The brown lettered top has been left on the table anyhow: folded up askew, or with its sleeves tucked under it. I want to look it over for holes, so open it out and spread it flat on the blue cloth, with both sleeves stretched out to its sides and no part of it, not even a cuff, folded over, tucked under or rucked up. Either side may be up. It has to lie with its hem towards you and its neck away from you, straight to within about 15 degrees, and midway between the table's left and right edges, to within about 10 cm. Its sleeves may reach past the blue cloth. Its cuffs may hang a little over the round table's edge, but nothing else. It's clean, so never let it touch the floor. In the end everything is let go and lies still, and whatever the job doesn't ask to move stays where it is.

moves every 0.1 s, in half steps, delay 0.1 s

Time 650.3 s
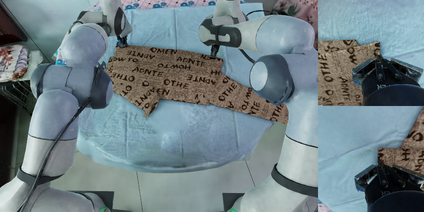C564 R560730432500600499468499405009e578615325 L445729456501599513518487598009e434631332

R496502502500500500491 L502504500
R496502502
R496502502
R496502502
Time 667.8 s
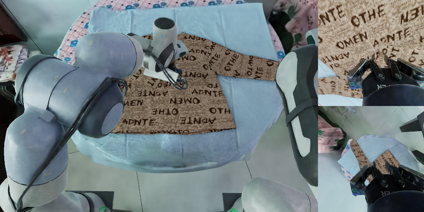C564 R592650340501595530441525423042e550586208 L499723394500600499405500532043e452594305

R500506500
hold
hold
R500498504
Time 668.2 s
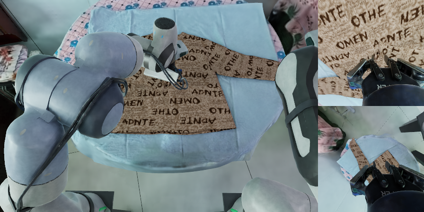C564 R592651340501595530442525423042e550586208 L499723394500600499405500532043e452594305

R500498504
R500498504
R500498504
R500498504
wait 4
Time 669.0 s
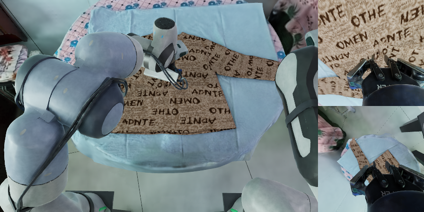C564 R592651340501595530442525423042e550586207 L499723394500600499405500533043e452594305

hold
L502504498
L504508496
L504512496502498500500
L504518496
L504522496
L502524498
L502526500
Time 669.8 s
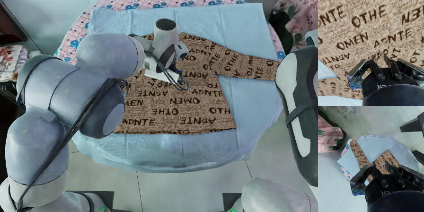C564 R592651340501595531442525423042e550586207 L500724393500600499406500533043e453595305

L502526502
L502524504
L502524504
L502526504
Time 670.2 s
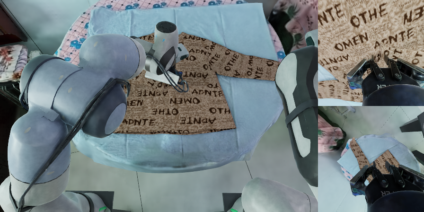C564 R592651340501595531442525423042e550586207 L500727392499600499406500533043e453596306

L502524504
L504526504
L504526504
L504524504
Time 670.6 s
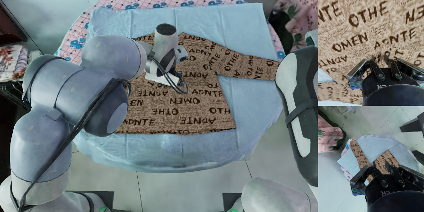C564 R592651340501595531442525423042e550586207 L499729392499600499406500533043e454597306

L504524504
L504526504
L504526504
L504530504
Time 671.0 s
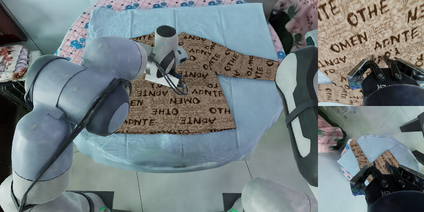C564 R592651340501595531442525423042e550586207 L499731393499600499406500533043e454598307

L500500500500500500500
hold
hold
hold
L500502498500500500460
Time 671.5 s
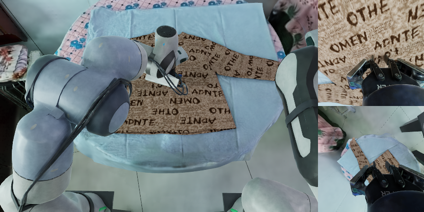C564 R592651340501595531442525423042e550586207 L499731393499600499406499533043e454598307

L500502498500500500460
L500502498500500500461
L504506492498498498476
L500508492498498500490
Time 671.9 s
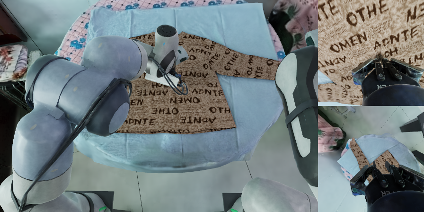C564 R592651340501595531442525423042e550586207 L499730394499600500406499534010e454598307

L500508492498498500491
L500508492498498500491
L500506492
L500506494
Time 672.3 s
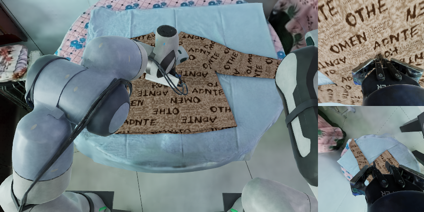C564 R592651340501595530442525423042e550586208 L499731393499600500406499534010e454598307

L500506494
L500506494
L498504494
L498504496
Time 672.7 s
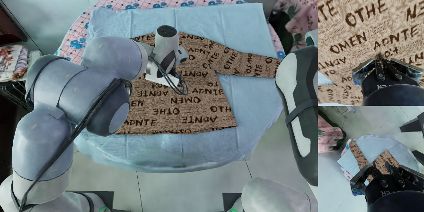C564 R592651340501595530442525423042e550586208 L500731393499600500406499533010e454598307

L498504496
L498504496
L500500500
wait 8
L498490500502500500491
L496478500
L494450500506500498491
L490422500510498496491
L484392499514498493491
L478368499518498493491
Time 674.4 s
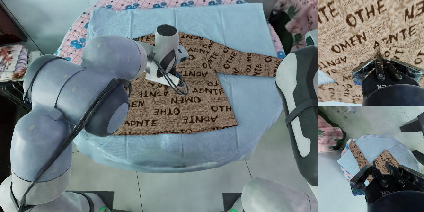C564 R592651340501595530442525423042e550586208 L500728393499600501405499532010e453596305

L466350498522498493491
L454340496524496493491
L438336495526494493491
L426332494526494493491
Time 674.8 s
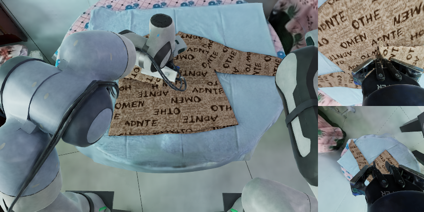C564 R592651340501595530442525423042e550586208 L497711393502600508405499530010e447586297

L412336492526492493491
L403342491526490491491
L391352489524488493491
L385360488524486493491
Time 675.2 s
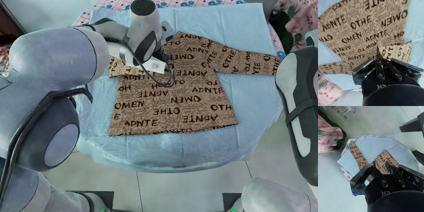C564 R592651340501595530442525423042e550586208 L485689393503598518403499526010e437576284

L377372486522484493491
L369382485520482493491
L377402486518484495491
L385420486514486495491
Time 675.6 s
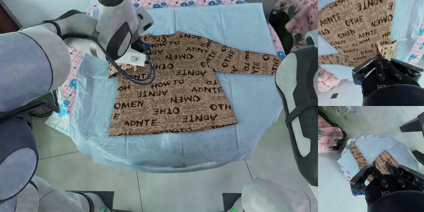C564 R592651340501595530442525423042e550586208 L468673393504596527401499517010e427571271

L397434485512486497491
L425452488510490498491
L423460490508490500491
L417462490508490500491
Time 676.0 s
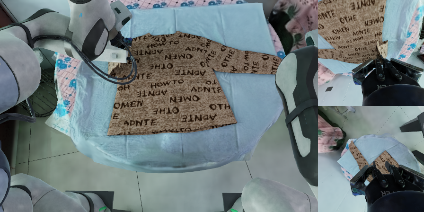C564 R592651340501595530442525423042e550586208 L454665392502595531400499510010e420569263

L406460493508488500491
L421464492506492498491
L415468490506490498491
L411474488504490500491
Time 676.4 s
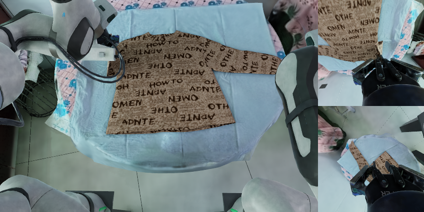C564 R592651340501595530442525423042e550586208 L443662392501594533400500503009e417569259

L399476489504490502491
L417480488504494502491
L415488488502494500491
L413494488502494500491
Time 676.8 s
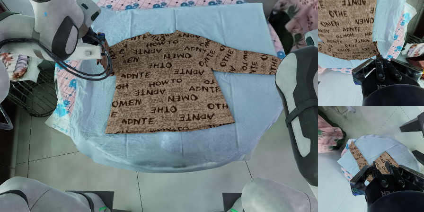C564 R592651340501595530442525423042e550586208 L431660392498594534400500496009e415569256

L403500489500492500491
L419500488
L419510488500496502491
L419516488498496502491
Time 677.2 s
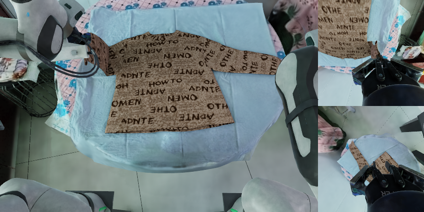C564 R592651340501595530442525423042e550586208 L418660391497594534401501489009e414569255

L411524490498494502491
L427522492
L428530496498498500491
L428538502496496500491
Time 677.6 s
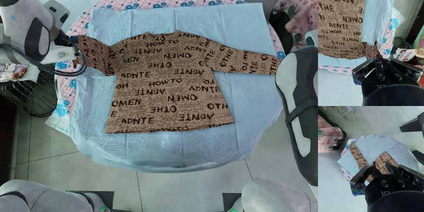C564 R592651340501595530442525423042e550586208 L406663389495595532402500482009e413569255

L420544506496494500491
L438538511
L441544515498498500491
L441548519498498498491
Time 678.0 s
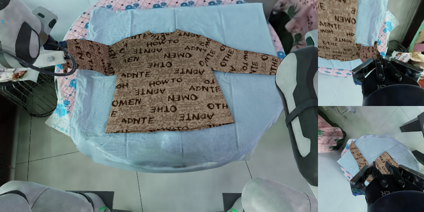C564 R592651340501595530442525423042e550586208 L395668387493596528403499477009e413569257

L435556519496496496491
L449544523
L447546525498498496491
L447548527498498496491
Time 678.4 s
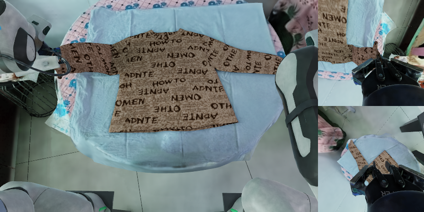C564 R592651340501595530442525423042e550586208 L386677386492597524404499472009e413570263

L439552527498498496491
L447540529
L445544531498498498491
L445550531498498498491
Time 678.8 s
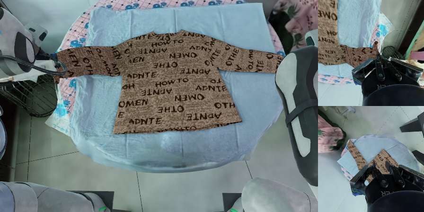C564 R592651340501595530442525423042e550586208 L379686385493598519405499469009e414571271

L439558531496498498491
L449546531
L449552531498500498491
L451558530498500498491
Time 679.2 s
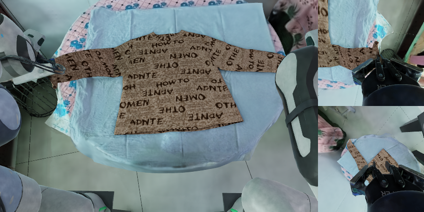C564 R592651340501595530442525423042e550586208 L373695385494599514406499465009e415573281

L449568531496500496491
L457552530
L460558532498504500491
L464562532496504498491
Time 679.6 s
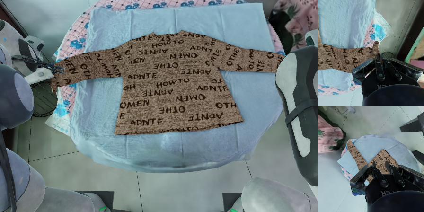C564 R592651340501595530442525423042e550586208 L368706385496599509407500462009e416577291

L463566530496506498491
L469552530498508498491
L473546529500508498491
L477538527500508498491
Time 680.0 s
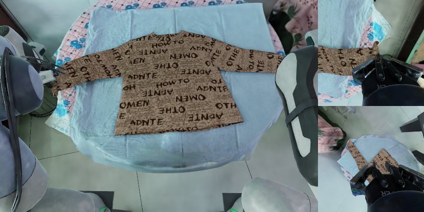C564 R592651340501595530442525423042e550586208 L365715386497600505408499460009e415582299

L481532527502508498491
L481526525502510498491
L483522525502510498491
L483518525502510498491
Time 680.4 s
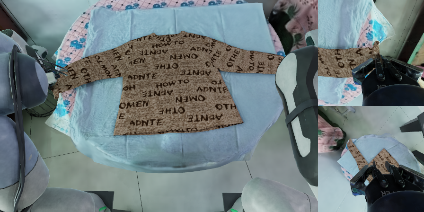C564 R592651340501595530442525423042e550586208 L363721386498600502409499459010e414586304

L485508525504510500491
L485508523504510498491
L487506523504510498491
L487510523504510498491
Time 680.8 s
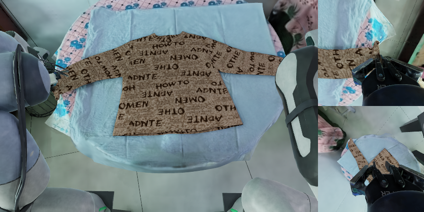C564 R592651340501595530442525423042e550586208 L363724386498600501409499459010e414588306

L487508523504510498491
L487504523504510498491
L487500523504510498491
L487496523504510498491
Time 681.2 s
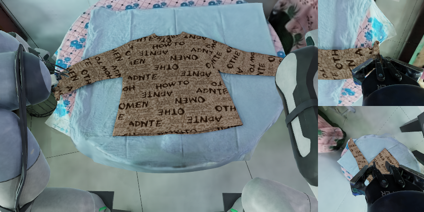C564 R592651340501595530442525423042e550586208 L363727386498600500409499459010e414589308

L489492523506510498491
L489492523506510500491
L489492521506510500491
L489492519504508500491
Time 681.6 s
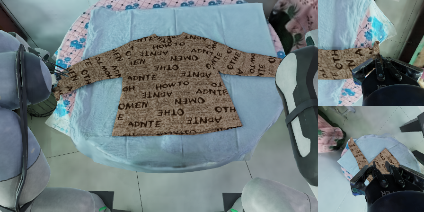C564 R592651340501595530442525423042e550586208 L362727387499600501408499460010e413589308

L491494514504506500491
L495496510
L498496504
hold
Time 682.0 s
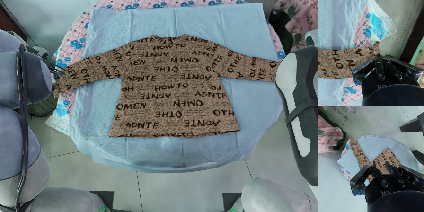C564 R592651340501595530442525423042e550586208 L361726389499600503407500463010e413590309

hold
hold
hold
L500498498500500500532
L500498498500500500532
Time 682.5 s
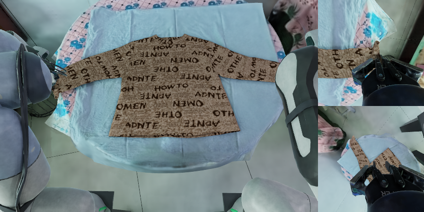C564 R592651340501595530442525423042e550586208 L361726389499600503407500463010e413590309

L500498498500500500531
L500498498500498500518
L502498498500498500506
hold
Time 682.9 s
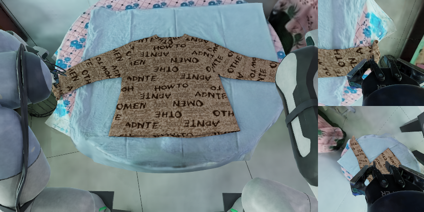C564 R592651340501595530442525423042e550586208 L361726389499600503407500464041e413590309

hold
hold
hold
hold
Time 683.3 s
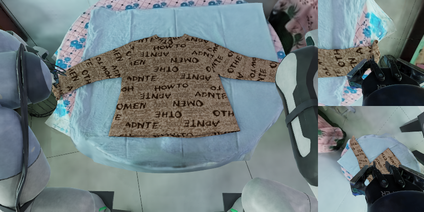C564 R592651340501595530442525423042e550586208 L361726389499600503407500464041e413590309

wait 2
L502488498
L502476496
L502446494
L503416490
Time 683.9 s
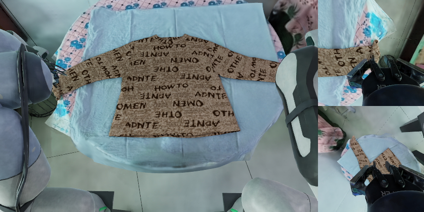C564 R592651340501595530442525423042e550586208 L361725390499600503407500463041e413589308

L511388477504502500500
L514370465506506502500
L525364443510510501500
L538364424514512501500
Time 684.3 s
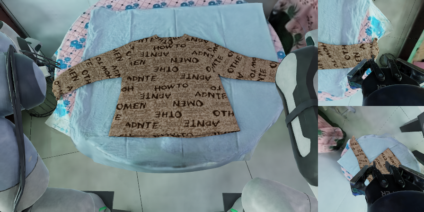C564 R592651340501595530442525423042e550586208 L361711390499600506407501463041e414583299

L546364414518512501500
L552364409522514501500
L554364411524514501500
L554364413528514503500
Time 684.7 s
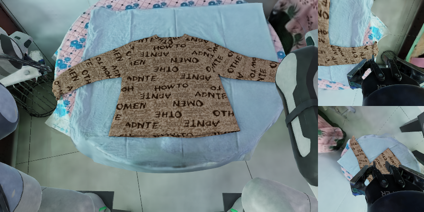C564 R592651340501595530442525423042e550586208 L366692381500599514405504468041e413573277

L550368419528514503500
L546372424526514503500
L533396436520512505500
L521418449514508507500
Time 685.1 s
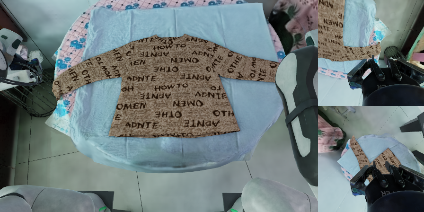C564 R592651340501595530442525423042e550586208 L374674371503596526404510474041e410570251

L508450466508504510500
L499472480504502510500
L493484488500502510500
L490488493501502512500
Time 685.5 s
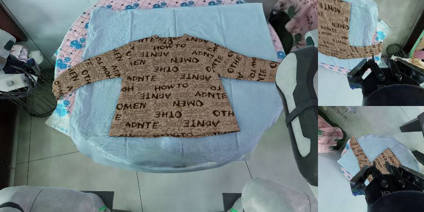C564 R592651340501595530442525423042e550586208 L377668367505595531404513477041e409571238

L488486495501502512500
L488486495501502512500
L490486495500500510500
L492488496502500506500
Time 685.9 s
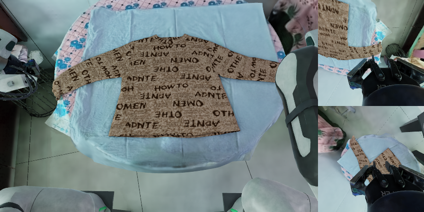C564 R592651340501595530442525423042e550586208 L376667366503595530403510478041e410571238

L496492496
L498496496
hold
hold
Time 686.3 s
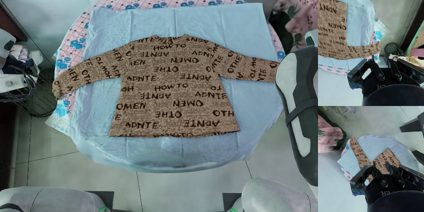C564 R592651340501595530442525423042e550586208 L375666366501595531403508478041e411571237

hold
hold
hold
hold
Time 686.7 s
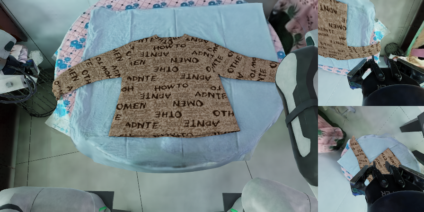C564 R592651340501595530442525423042e550586208 L376666365501595531403508478041e411571236

hold
hold
hold
hold
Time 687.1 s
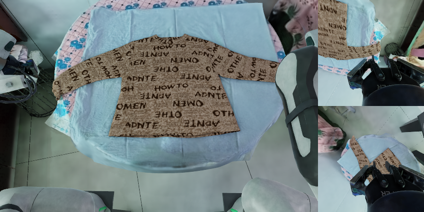C564 R592651340501595530442525423042e550586208 L376666365501595531403508478041e411571236

hold
hold
hold
hold
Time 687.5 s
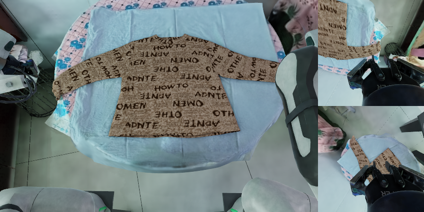C564 R592651340501595530442525423042e550586208 L376666365501595531403508478041e411571236

hold
hold
hold
hold
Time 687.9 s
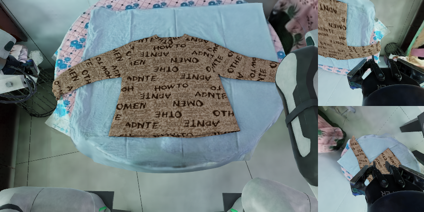C564 R592651340501595530442525423042e550586208 L376666365501595531403508478041e411571236

done
